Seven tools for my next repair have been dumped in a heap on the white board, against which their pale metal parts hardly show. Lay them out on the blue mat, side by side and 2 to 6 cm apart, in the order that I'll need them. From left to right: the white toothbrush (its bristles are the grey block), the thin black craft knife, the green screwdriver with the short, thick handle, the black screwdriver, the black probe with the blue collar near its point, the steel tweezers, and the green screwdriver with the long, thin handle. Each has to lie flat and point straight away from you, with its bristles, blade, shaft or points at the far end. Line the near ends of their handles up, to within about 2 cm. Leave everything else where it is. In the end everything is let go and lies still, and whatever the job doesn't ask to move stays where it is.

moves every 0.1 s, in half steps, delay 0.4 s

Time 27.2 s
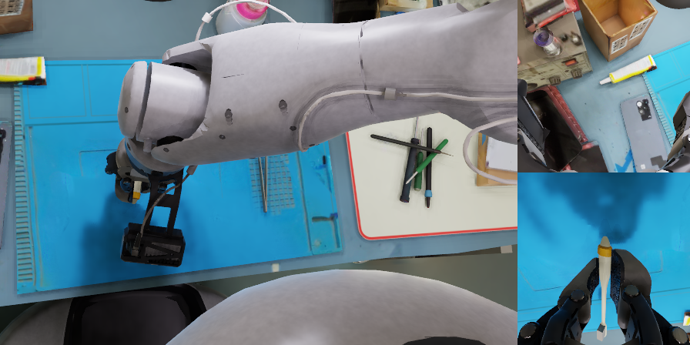C568 R526701282499599483400500508010e582582289 L462659307519558579597500476121e473647186

R488512497500490500500
R492512497
R498514498
R498514498
R498514498
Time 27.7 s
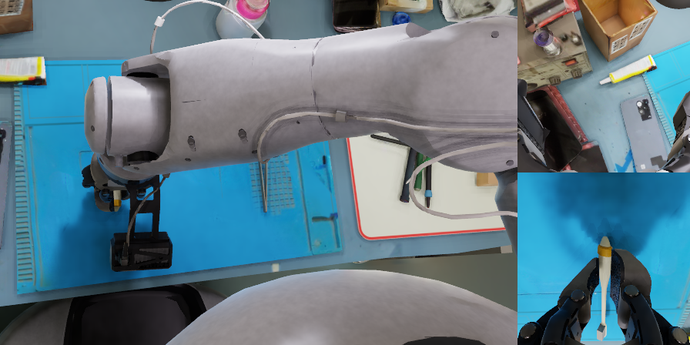C568 R521706280501598482400500493010e575586285 L462659307519558579597500476121e473647186

R498514498
R498514498
R498512498
R498510498500498500514
R498508498502498500511
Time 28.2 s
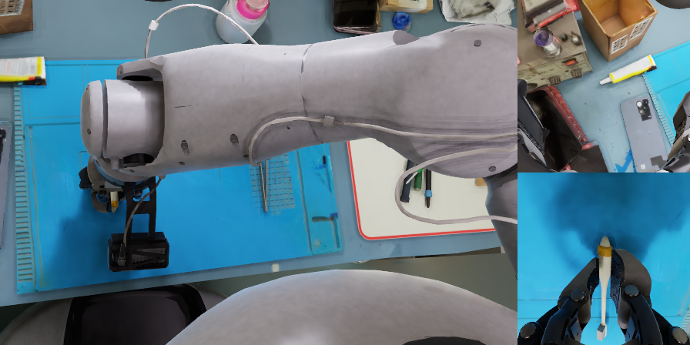C568 R521709280501598482400500493010e573588285 L462659307519558579597500476121e473647186

R498506496500500500507
R498502496
hold
hold
hold
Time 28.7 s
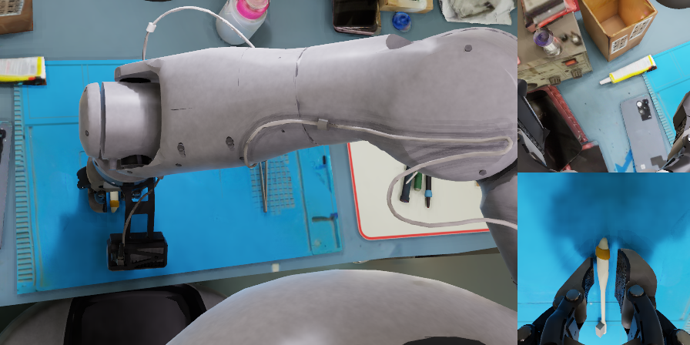C568 R521710280501598483400500492020e573590284 L462659307519558579597500476121e473647186

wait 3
R500474500500504500500
R502450500502506500500
R523438512504520502500
R551440518504534502500
R569462523504538500500
R569482523502534500500
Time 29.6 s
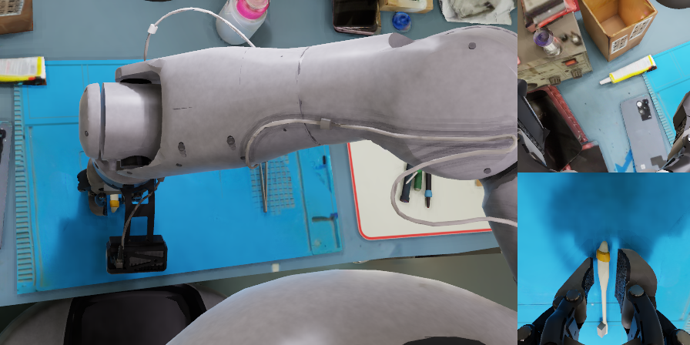C568 R521708279502598482400501494021e575588285 L462659307519558579597500476121e473647186

R557492516502524500500
R561496518502526498500
R567496519502530500500
R559498518502526500500
R561498518502526498500
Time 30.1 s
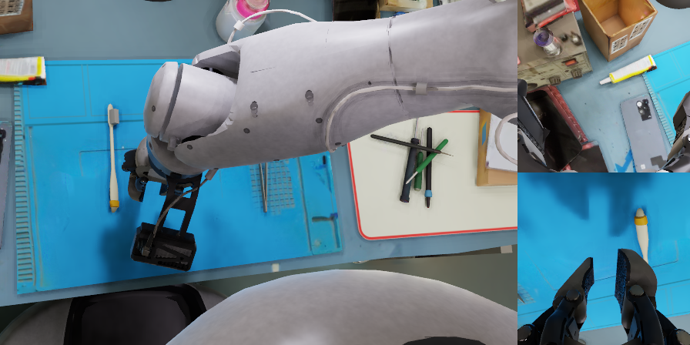C568 R533699282497599485402500521021e588577290 L462659307519558579597500476121e473647186

R565498519502530498500
R559498518502526498500
R559498518502526500500
R567498519504530500500
R561498516502526498500
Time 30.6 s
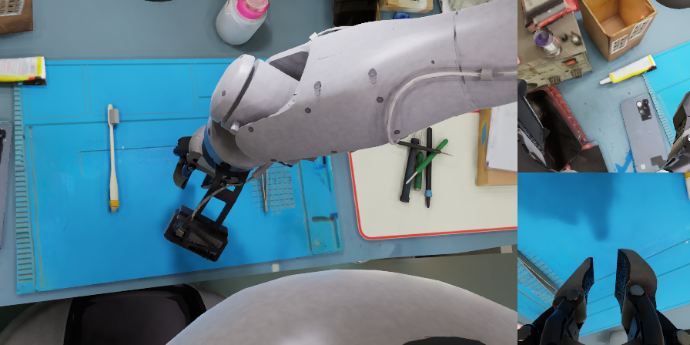C568 R548699286494599487410500544021e600573293 L462659307519558579597500476121e473647186

R559496514500526498500
R565496519502530498500
R561498518502526498500
R559498518502526498500
R565498519502530498500
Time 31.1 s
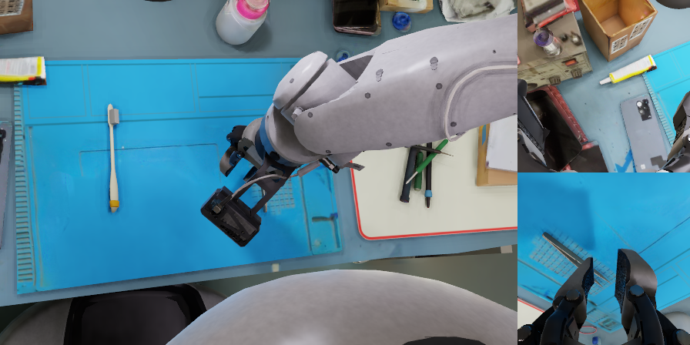C568 R563699289492599490423500564021e612571293 L462659307519558579597500476121e473647186

R559498516502526498500
R559498516502526498500
R565498519502530498500
R559498516502528498500e557500482
R559498516502528498500e558502480
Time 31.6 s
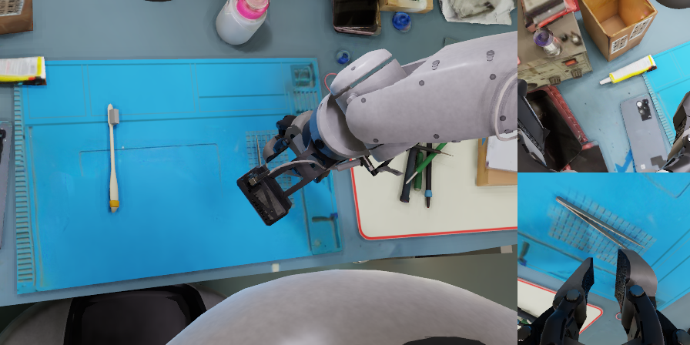C568 R579699293492599494441501581021e624569291 L462659307519558579597500476121e473647186

R563498516502532500500
R557498516502526498500
R559498516502526498500
R565498519502530498500
R559498518502528498500
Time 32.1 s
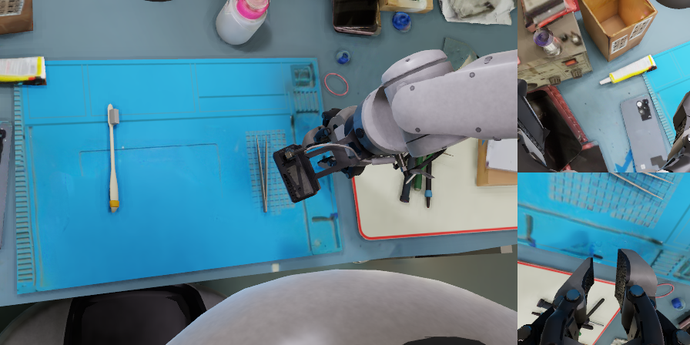C568 R594699297493600497462500593021e636568287 L462659307519558579597500476121e473647186

R559496520502528498500
R565496521500530498500
R559498518502526498500
R551498518502522498500e538508475
R547498515500522498500e536508476
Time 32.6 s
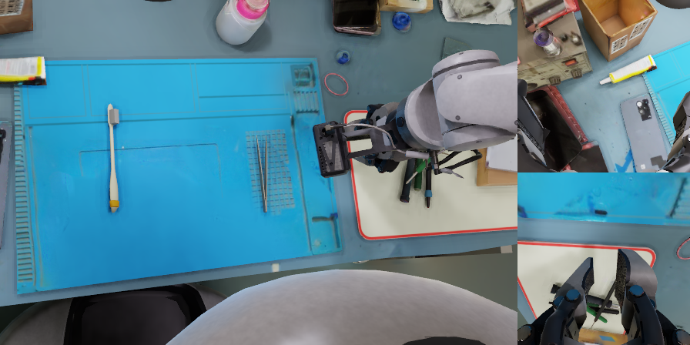C568 R609699300494600499485500599021e646567282 L462659307519558579597500476121e473647186

R539498515502520500500
R531498512502516500500
R527498510500514500500
R516496507500506498500
R514498505502506498500
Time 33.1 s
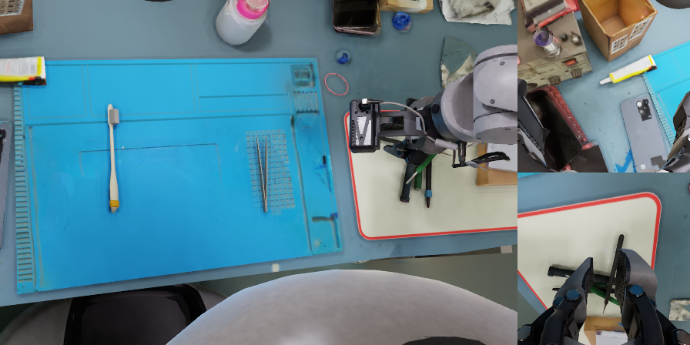C568 R622700304495600500506500600021e654568277 L462659307519558579597500476121e473647186

R512498505502506500500
R514498505500506500500
R514498507500506500500
R514498507502506500500
R512498505500506500500
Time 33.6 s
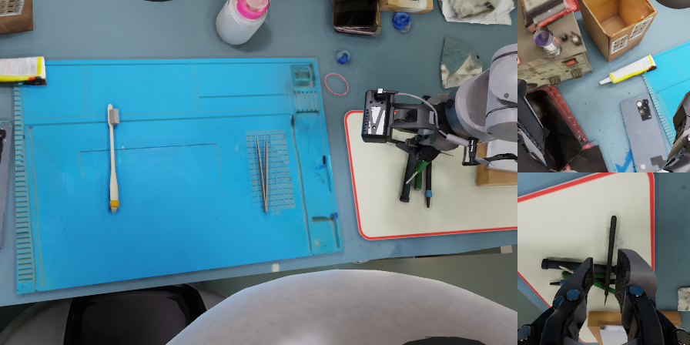C568 R627700305496600501514500599021e657568274 L462659307519558579597500476121e473647186

R510498507500506500500
R506498506
R504498502
hold
hold
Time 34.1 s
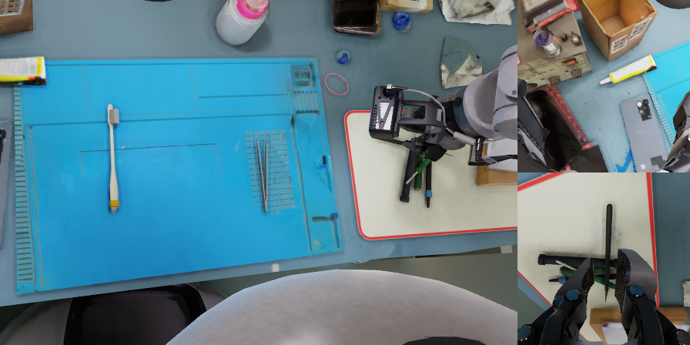C568 R630700306496600500519500598021e658569273 L462659307519558579597500476121e473647186

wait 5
R500518500
R500538500
R498546498
R496544498
R496534500
R498524500
